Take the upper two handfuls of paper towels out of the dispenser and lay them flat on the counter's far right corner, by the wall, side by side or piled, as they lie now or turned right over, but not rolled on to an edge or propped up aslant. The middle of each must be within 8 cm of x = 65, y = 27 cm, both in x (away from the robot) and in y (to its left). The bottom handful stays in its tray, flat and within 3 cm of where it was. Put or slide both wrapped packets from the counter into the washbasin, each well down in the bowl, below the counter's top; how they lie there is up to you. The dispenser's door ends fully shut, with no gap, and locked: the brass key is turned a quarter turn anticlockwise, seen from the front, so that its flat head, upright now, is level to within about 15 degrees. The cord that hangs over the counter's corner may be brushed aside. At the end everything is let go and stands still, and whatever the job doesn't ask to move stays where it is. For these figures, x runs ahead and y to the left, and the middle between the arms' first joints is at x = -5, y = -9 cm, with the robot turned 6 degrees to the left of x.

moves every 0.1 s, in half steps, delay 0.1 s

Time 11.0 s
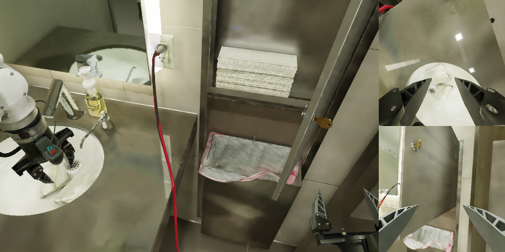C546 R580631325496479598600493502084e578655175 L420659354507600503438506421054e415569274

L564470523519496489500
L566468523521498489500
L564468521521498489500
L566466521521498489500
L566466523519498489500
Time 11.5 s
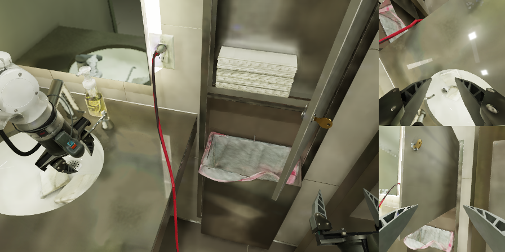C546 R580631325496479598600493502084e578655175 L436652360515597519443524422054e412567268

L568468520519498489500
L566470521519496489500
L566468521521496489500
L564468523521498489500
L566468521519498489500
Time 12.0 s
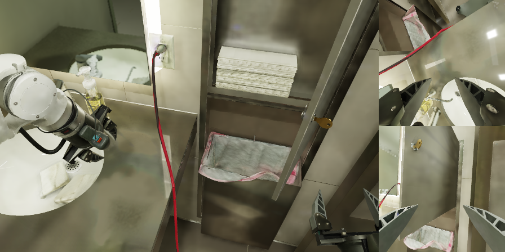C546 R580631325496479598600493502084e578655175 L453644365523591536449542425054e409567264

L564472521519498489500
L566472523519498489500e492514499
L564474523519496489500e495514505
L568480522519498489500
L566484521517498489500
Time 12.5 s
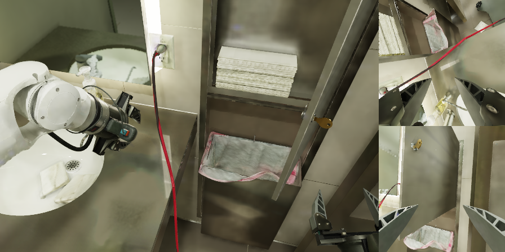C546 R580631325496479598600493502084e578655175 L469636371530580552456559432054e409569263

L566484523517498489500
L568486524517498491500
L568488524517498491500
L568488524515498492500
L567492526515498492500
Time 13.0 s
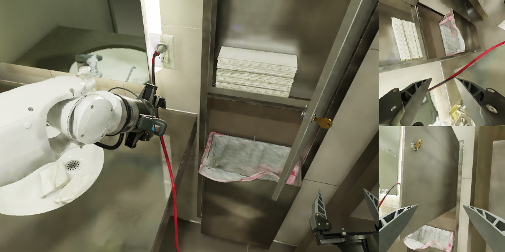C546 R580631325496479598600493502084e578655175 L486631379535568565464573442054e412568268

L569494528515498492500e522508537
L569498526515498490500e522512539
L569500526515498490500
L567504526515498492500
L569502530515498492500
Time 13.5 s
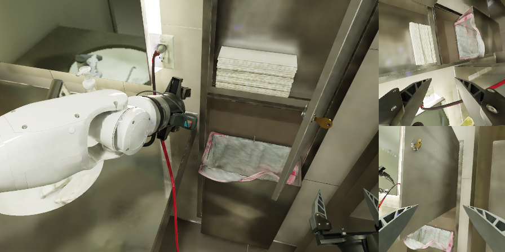C546 R580631325496479598600493502084e578655175 L502627386538554575473584453054e418568277

L568504532513498492500
L566504533513498492500
L566504533515498492500
L566504533515498492500
L568506532513498492500
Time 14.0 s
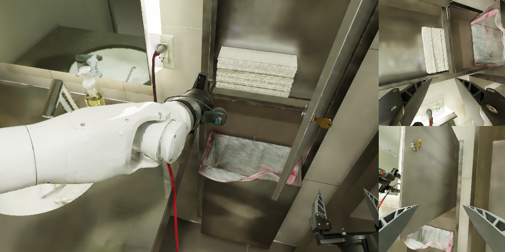C546 R580631325496479598600493502084e578655175 L519626395539539583481592466054e429571288

L568504532513498492500
L564504537513498492500e553544543
L561506542513498492500e555546540
L559508544511496492500
L557510546509498495500
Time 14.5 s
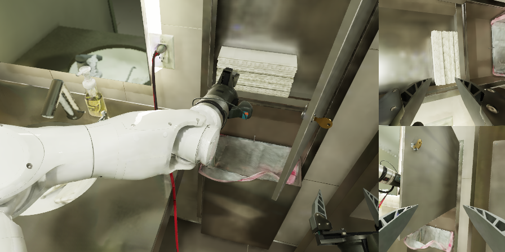C546 R580631325496479598600493502084e578655175 L535624405540525588489597477054e442579297

L554508551508498497500
L544506550508498497500
L533502531
L521506529
L517504532
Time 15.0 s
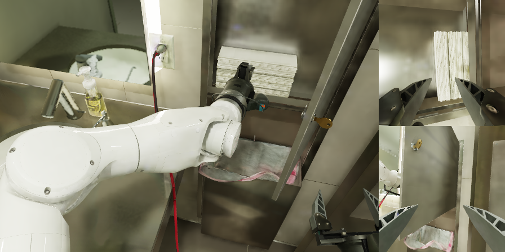C546 R580631325496479598600493502084e578655175 L545625416539519590492598483054e456585303

L515504530
L514504524
L511502519e517520504
L508502515502500500500e513520504
L506506515
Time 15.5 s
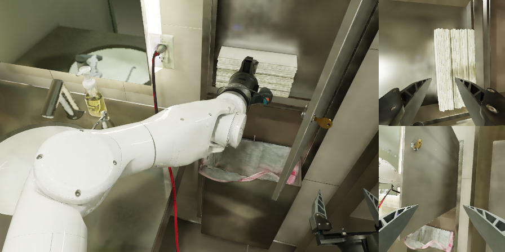C546 R580631325496479598600493502084e578655175 L549625422539518590492598483054e462589304

L506506513
L506502513
L506502513
L503502508
L502504502
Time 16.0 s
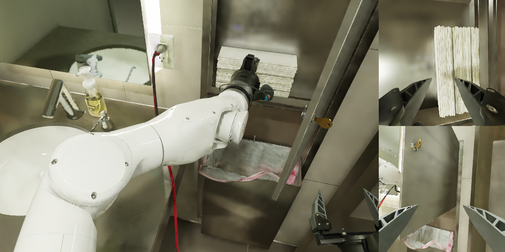C546 R580631325496479598600493502084e578655175 L550626425539518590493598484054e466591304

hold
hold
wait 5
L509498523
L520496541
L515498530
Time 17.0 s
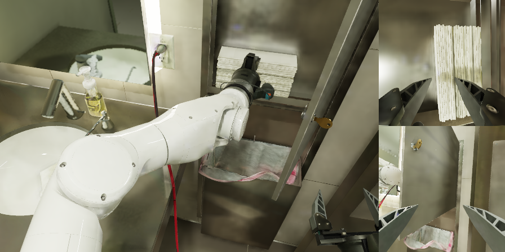C546 R580631325496479598600493502084e578655175 L551625428540518590493598484054e469592304

L510502527
L509504531
L509502531
L508500525
L503498522
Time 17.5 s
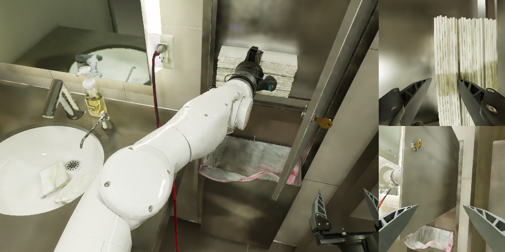C546 R580631325496479598600493502084e578655175 L555626436540518590493598483054e481598303

L503500518
L501500510
L499500504502498500460
L498500502500500500460
L498496502502500500460
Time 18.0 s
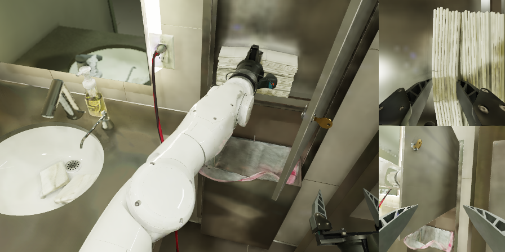C546 R580631325496479598600493502084e578655175 L555626438539518590493598483041e488602301

L498494502502498500461
L498496500502498500462
L498496500500500500463
L498496502500500498463
L497486496
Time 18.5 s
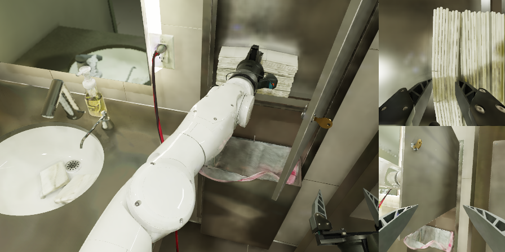C546 R580631325496479598600493502084e578655175 L555626438539518590493598484037e488602301

L497480490
L497480494
L498488500
hold
hold
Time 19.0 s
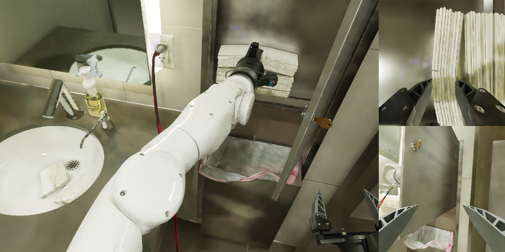C546 R580631325496479598600493502084e578655175 L555624438539517590493598484037e484598302

hold
hold
L496496470
L487492441
L481490428
L476486431
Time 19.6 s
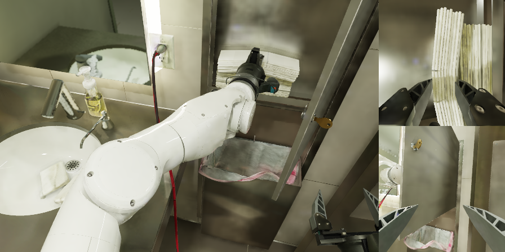C546 R580631325496479598600493502084e578655175 L554624430538518591493598484037e474593304

L480494432
L478496435
L474500433
L474502433
L459516458496494501490
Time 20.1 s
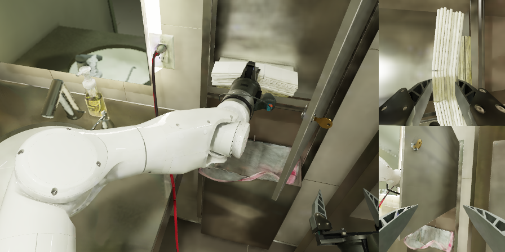C546 R580631325496479598600493502084e578655175 L548624413539517591493598484037e456587303

L444530480492490501490
L440534491492488499490e461518494
L439540499492488499490e465522495
L440548505490488499490
L439550509490488501490
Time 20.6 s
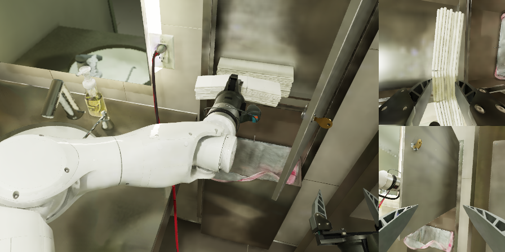C546 R580631325496479598600493502084e578655175 L535632409531523592495597477037e447589302

L439548509490488501490
L436550507490488501490
L437550509490488501490
L437550509490486501490
L435550510492486501490
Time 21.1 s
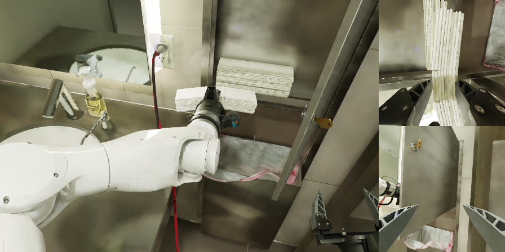C546 R580631325496479598600493502084e578655175 L520643411521531593497595469037e443592300

L437548509492488499490
L435548512492488499490
L435544514492488501490
L435546512490488501490
L433544512490488501490
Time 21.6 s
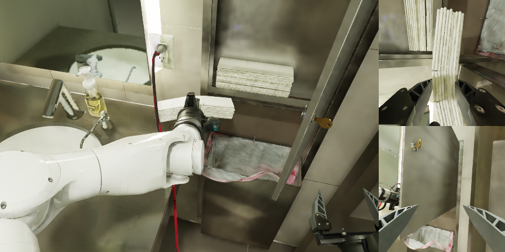C546 R580631325496479598600493502084e578655175 L505654414511537592501593462037e439596300

L431542512492488501490
L433542514494488501490
L431540514492490499490
L429538515492492499490
L430530517494490501490
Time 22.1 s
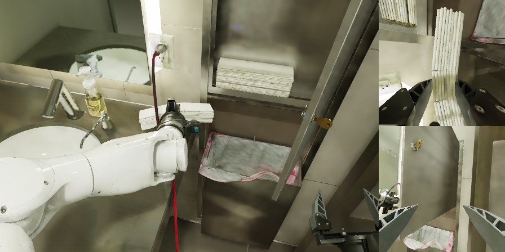C546 R580631325496479598600493502084e578655175 L490664417504543590505590456037e437598299

L453522511496494503490
L465522507498496500490
L463524508498496500490
L456524506496494503490
L462522506496494503490
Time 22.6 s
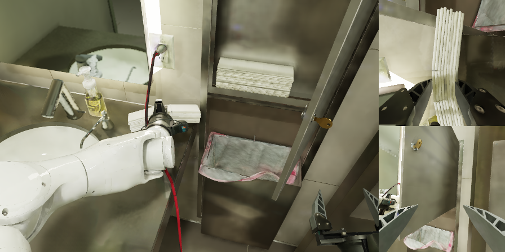C546 R580631325496479598600493502084e578655175 L481668420500545589507589455037e435600298

L472518502
L482522499
L486524498
L486528498
L485528496
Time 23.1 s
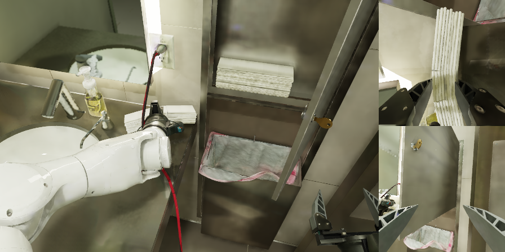C546 R580631325496479598600493502084e578655175 L478671421499546589507589455037e435601298

L485528496
L485526496
L487522496498498502525
L487516496498498502525
L487512496496498503521
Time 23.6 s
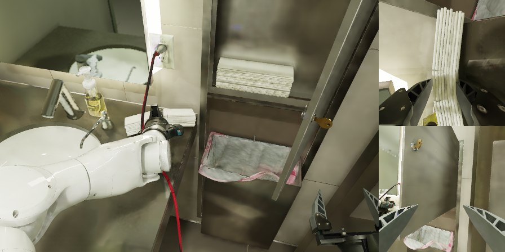C546 R580631325496479598600493502084e578655175 L477674421499545589507589455049e436603298

L487512496
L487512496
L488510498
L488510498
L487510496
L490508498
L490508498
L490508498
L490508498
L490508498
L490508498
L490508498
L490498475
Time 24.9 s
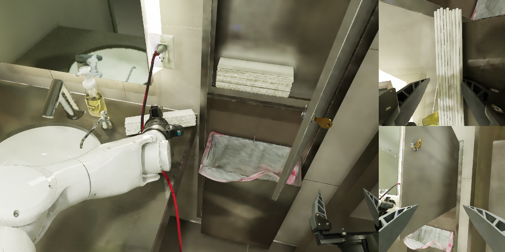C546 R580631325496479598600493502084e578655175 L477674421499546589507589454061e435602298

L491486453
L493476438
L494470434
L497476450
L531470461504506497500
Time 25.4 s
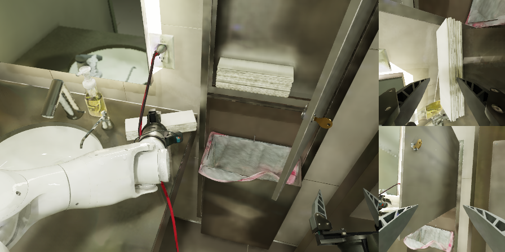C546 R580631325496479598600493502084e578655175 L477669409498546589506588454061e428599294

L559458463508512499500
L575458473510514499500
L571462489510514499500
L574468493510514499500
L550478495506510499500
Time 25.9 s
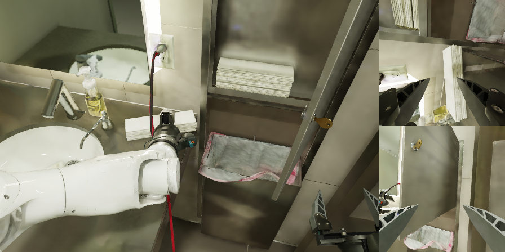C546 R580631325496479598600493502084e578655175 L490660403506540591503591460061e427597293

L552478496506510499500
L562474497508512501500
L576468497510514499500
L552478498506510499500e522484511
L551478501506510499500e524482511
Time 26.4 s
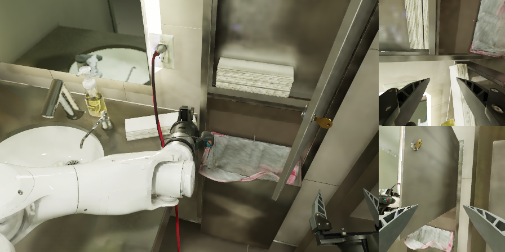C546 R580631325496479598600493502084e578655175 L504655402514534593500594465061e431596296

L561472503508512501500
L575466503510514501500
L549478501506510499500
L549478503506510499500
L560474507508512501500
